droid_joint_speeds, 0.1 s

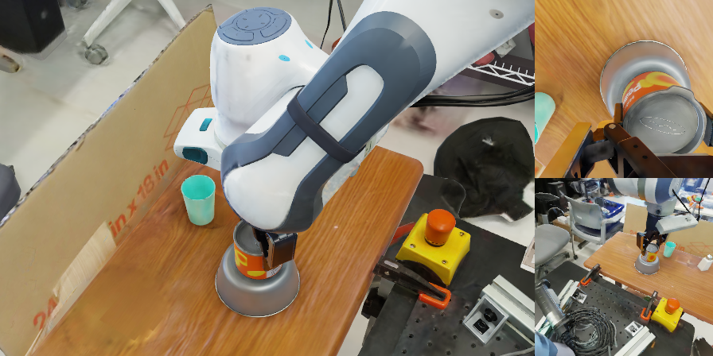R joints 2 18 -4 -136 3 153 -63, 502 -21 88, -1 0 -100, -85 53 1, 66. Camera 232 411 798, 34 -57 -75, -86 -51 0

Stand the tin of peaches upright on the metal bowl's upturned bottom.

[-0.02, -0.02, 0.02, -0.02, 0.02, 0.01, -0.02, 0.00]
